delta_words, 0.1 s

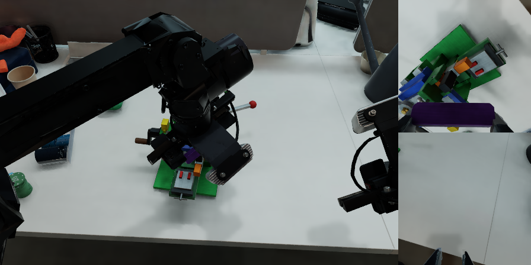R 249 348 251, 4 70 71, 94 -28 21, 20. L -6 416 351, 6 96 26, -76 22 -61, 62. Camera 616, 0 73 68, 100 0 0

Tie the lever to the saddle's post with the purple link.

R right 0 tipaway 0 close 1 L left 31 up 56 away 2 tipnear 9 ccw 7 tipright 15 close 41
